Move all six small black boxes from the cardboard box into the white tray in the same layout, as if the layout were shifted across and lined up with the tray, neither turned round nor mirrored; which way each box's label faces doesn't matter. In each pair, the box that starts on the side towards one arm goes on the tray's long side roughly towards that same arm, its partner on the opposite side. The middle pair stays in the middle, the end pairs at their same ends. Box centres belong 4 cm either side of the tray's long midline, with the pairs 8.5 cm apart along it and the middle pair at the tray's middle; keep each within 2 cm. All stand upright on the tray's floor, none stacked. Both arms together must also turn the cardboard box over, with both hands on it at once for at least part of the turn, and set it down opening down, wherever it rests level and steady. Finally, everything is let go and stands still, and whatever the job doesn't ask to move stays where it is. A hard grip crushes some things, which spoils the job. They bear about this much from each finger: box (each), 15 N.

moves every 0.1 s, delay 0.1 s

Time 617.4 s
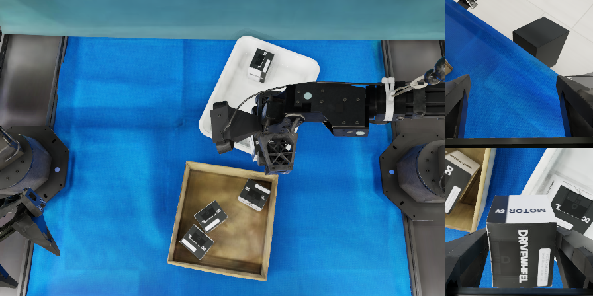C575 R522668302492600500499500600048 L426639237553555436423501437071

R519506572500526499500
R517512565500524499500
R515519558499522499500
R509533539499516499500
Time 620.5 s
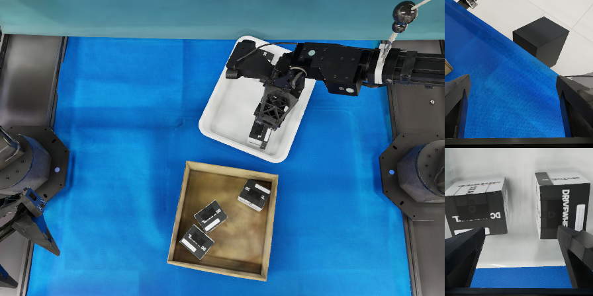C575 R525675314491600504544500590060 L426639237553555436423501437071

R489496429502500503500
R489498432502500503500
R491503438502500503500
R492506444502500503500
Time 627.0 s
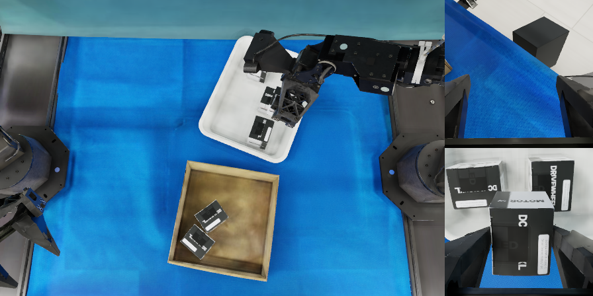C575 R534668326486599507540499592047 L426639237553555436423501437071

R516512561
R512511557500500502500
R506517544501500503500
R502524533501500503500
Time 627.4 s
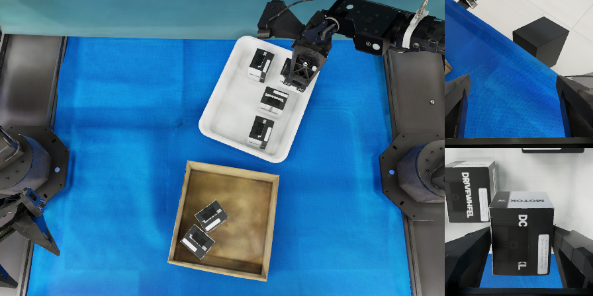C575 R541675345487599505539500592047 L426639237553555436423501437071

R498525519501500503500
R497525510
R498520505
R499516503
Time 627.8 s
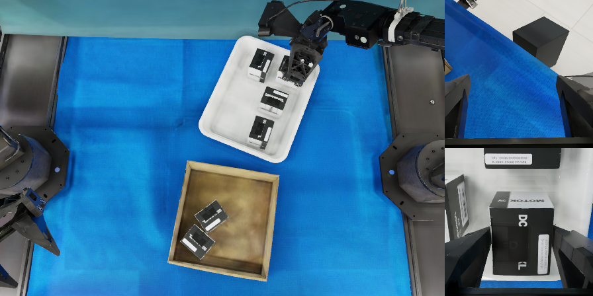C575 R541685349486599506538500592047 L426639237553555436423501437071

R499509502
R499504502
R499500503501500501514
R499497503501500501514
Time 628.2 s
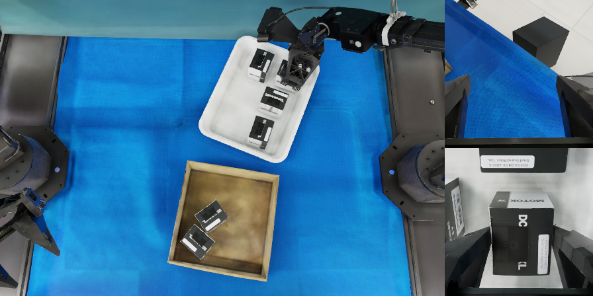C575 R541688349486599506538500592051 L426639237553555436423501437071

R500497503501501501510
R500497502
R499497503
R499497502
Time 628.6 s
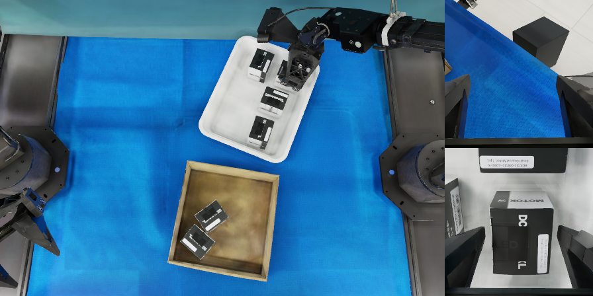C575 R541688349485599506539500592060 L426639237553555436423501437071

R499497502
R499497502
R499497502
R499497502
R499497502
R499497501
R499498501
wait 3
R497487503
R495474504
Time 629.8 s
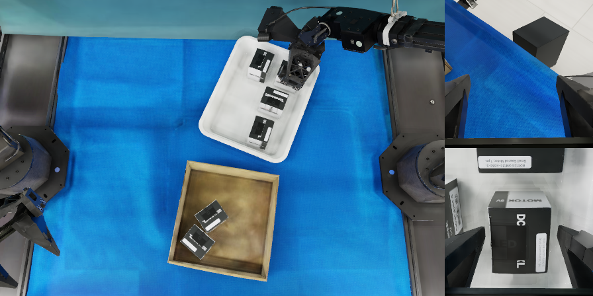C575 R540686349485599506539500592060 L426639237553555436423501437071

R490464493500498500500
R487460482499496499500
R479464459499489498506
R473470440499482497506
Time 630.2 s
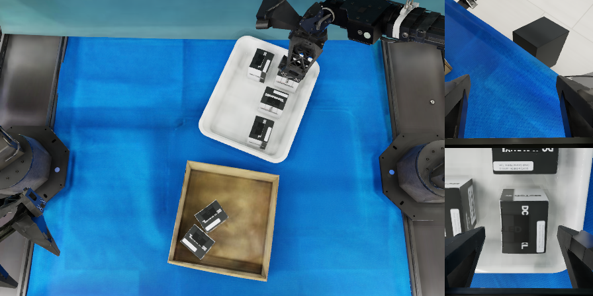C575 R537673345485599506536500593062 L426639237553555436423501437071

R469478430499478496500
R467483428499477496500
R466490430499477496500
R465496431500478496500
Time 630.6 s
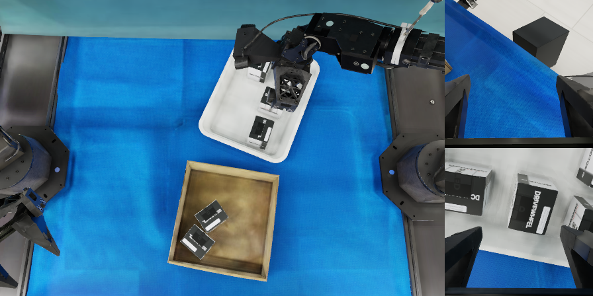C575 R525666321488599501510500599065 L426639237553555436423501437071

R465501431500478495500
R465505430500477495500
R466505430500477495500
R466505430501478495500
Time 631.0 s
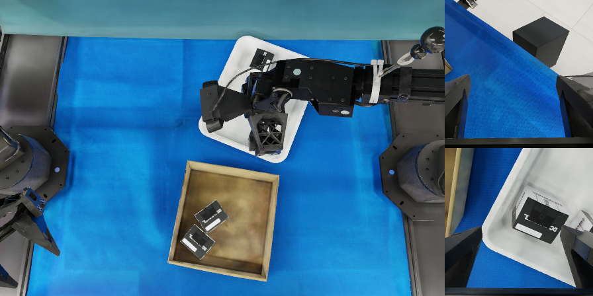C575 R512665298492600499484499599065 L426639237553555436423501437071

R466507431501478495500
R466508431501478495500
R471517440501479495500
R476524448502481496500
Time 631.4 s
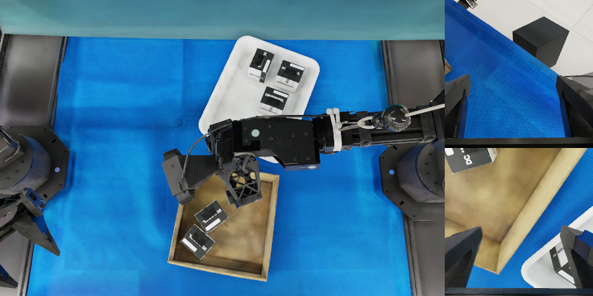C575 R500667275497600499459500591065 L426639237553555436423501437071

R482530460502484496500
R486532469502486497500
R490528478501489498500
R493523483501491498500
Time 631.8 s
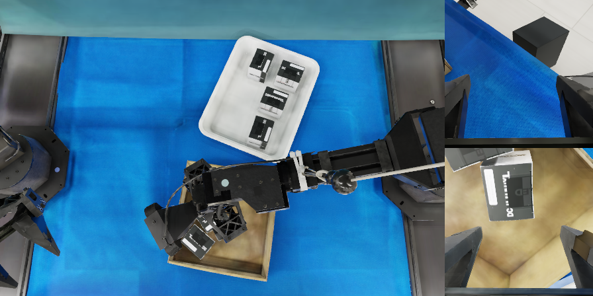C575 R494677264500600501445499584065 L426639237553555436423501437071

R496513489500495499500
R499507493500497499500
R500503495
R500503496
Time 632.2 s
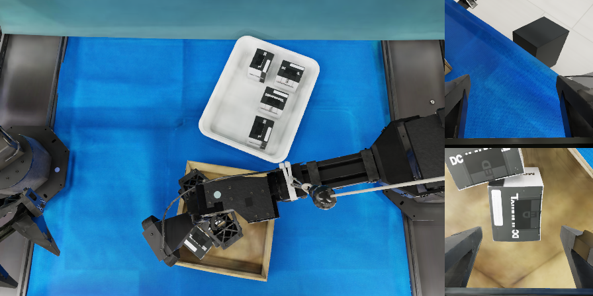C575 R493679262500600501442499582065 L426639237553555436423501437071

R501504496
R501503496
R501502496
R501501497
hold
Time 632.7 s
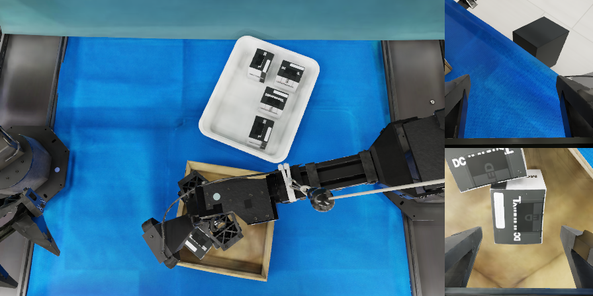C575 R493680261501600501441500581065 L426639237553555436423501437071

hold
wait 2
R502509499500501499500
R503518499501501498500
R503521499
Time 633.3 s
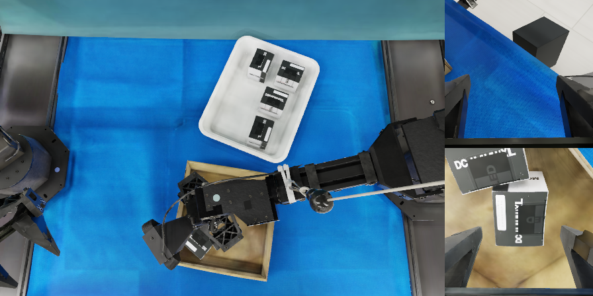C575 R493682261501600501441500581065 L426639237553555436423501437071

R504519500
R503517501
R503516501
R503517501500501499495
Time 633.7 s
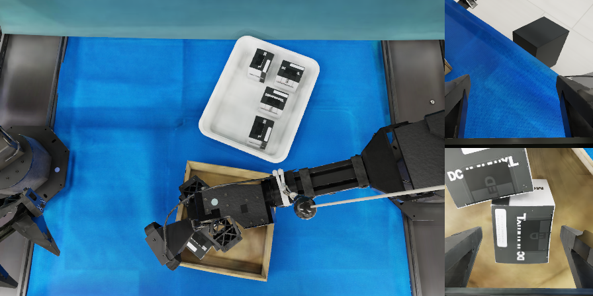C575 R493687261502600501441500581065 L426639237553555436423501437071

R503516501500501499495
R502514500500501499492
R502512501500501499492
R502508501500501499492
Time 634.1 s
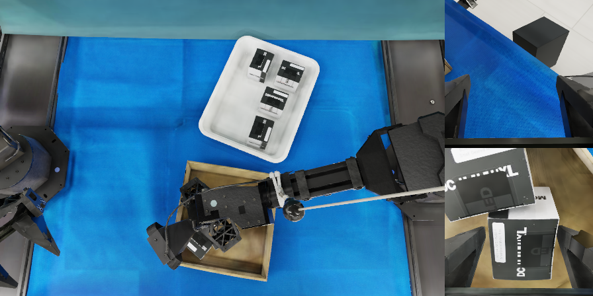C575 R493691261502600501441500581056 L426639237553555436423501437071

R502506501500501499492
R501499501500500500492
R500494501500501501492
R500494501500501501492
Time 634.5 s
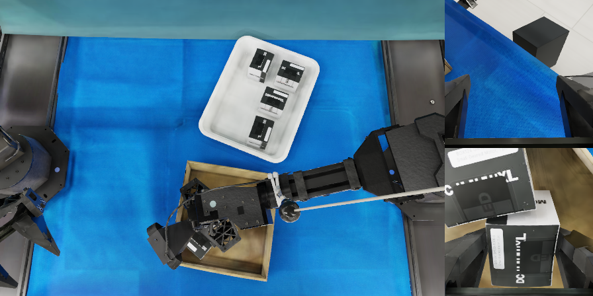C575 R493692261502600501441500581048 L426639237553555436423501437071

R500494501500500501492
R500494501500501501495
R501494501500501501495
R500494501500501501506
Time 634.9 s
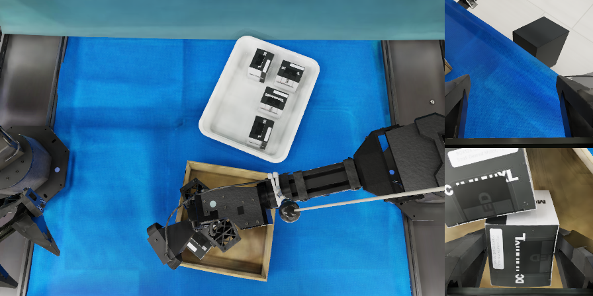C575 R493692261502600501441500581047 L426639237553555436423501437071

R500494501
R500494501
R501495501
R500497501
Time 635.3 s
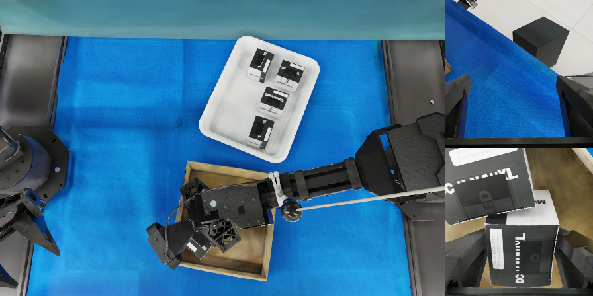C575 R493691261501600501442500581047 L426639237553555436423501437071

hold
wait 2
R497485500
R493471499
R492452502500502501500
